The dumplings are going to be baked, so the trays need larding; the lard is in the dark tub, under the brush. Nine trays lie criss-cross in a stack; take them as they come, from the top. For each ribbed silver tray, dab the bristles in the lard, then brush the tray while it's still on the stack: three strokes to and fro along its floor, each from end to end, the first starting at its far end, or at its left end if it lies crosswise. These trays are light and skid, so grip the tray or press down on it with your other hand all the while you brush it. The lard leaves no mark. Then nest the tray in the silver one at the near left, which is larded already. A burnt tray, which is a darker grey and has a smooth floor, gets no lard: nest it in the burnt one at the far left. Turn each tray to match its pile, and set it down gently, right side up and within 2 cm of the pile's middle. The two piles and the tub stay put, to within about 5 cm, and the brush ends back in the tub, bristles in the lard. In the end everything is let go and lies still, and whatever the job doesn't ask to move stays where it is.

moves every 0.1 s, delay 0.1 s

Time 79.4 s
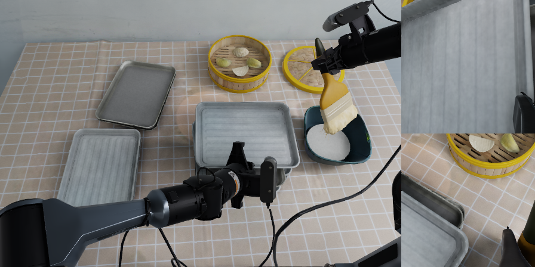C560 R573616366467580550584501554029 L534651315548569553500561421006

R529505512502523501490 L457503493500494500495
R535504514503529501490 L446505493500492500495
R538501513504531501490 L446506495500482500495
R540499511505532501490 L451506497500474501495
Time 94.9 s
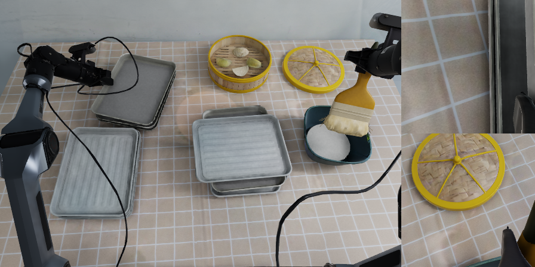C560 R606623370521576561595500468029 L430670398545581539589461479005

L499506502
L499504501
L499502501
L500500501501499500515
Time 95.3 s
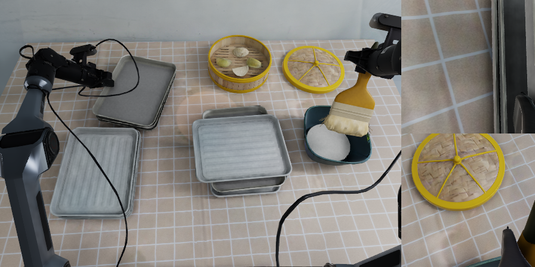C560 R606623370521576561595500468029 L430672398545581539589461479005

L500497501501499500515
L500497501501499501511
hold
L495494497
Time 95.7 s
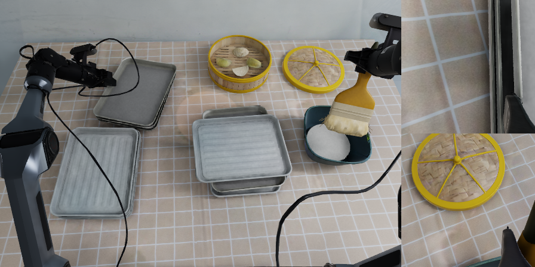C560 R606623370521576561595500468029 L430671399545580539589460479019

L490490494
L487481492
L486473490
L497469481501502503500
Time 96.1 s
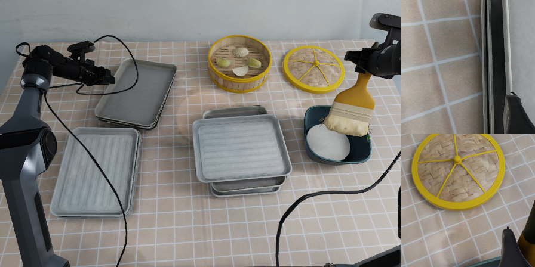C560 R606623370521576561595500468029 L430666398545579540589460478019

L509468474503504505500
L528470464507508508500
L543473458510512511500
L554479452513517513505
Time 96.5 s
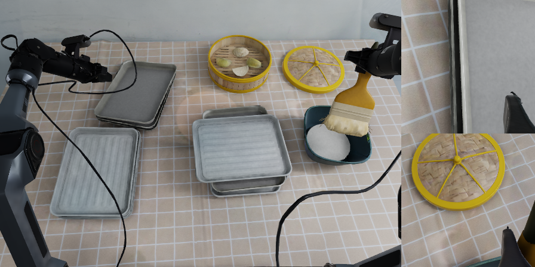C560 R606623370521576561595500468029 L435654388545579541589464472019

L558484450515519515505
L558492448516520516500
L558498448517521517500
L557503448518522518500
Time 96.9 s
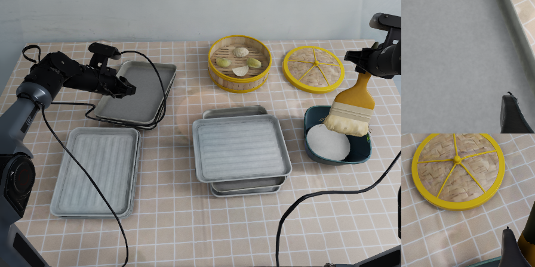C560 R606623370521576561595500468029 L457647371544578544583482448024

L557505448519522518500
L557505448520522518500
L557505448520523518500
L554504451519522517500
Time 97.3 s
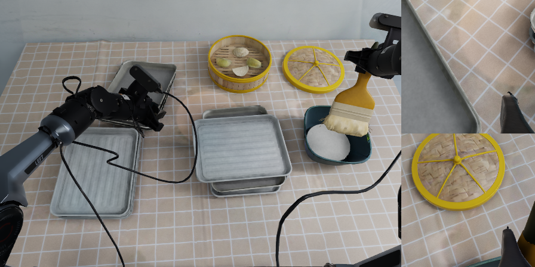C560 R606623370521576561595500468029 L479647352544577547567508426024

L550503454518520516500
L544503460516517514500
L540504464515515512500
L538506467513513510500
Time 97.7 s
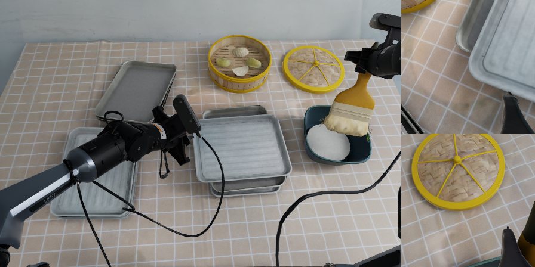C560 R606623370521576561595500468029 L498647336543575550545531416024

L537508468513513509500
L539512467512513509500
L541518465512514510500
L545527461511514511500
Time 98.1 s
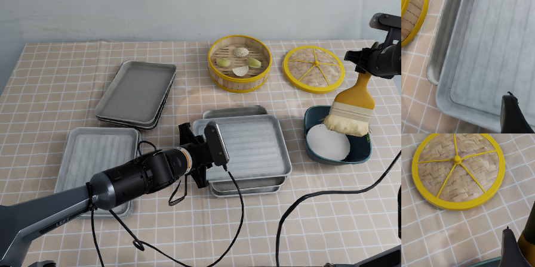C560 R606623370521576561595500468029 L511648324544571555529546416024

L546533459511514512500
L538530466509511510500
L530523475508508507500
L517512488506505504500
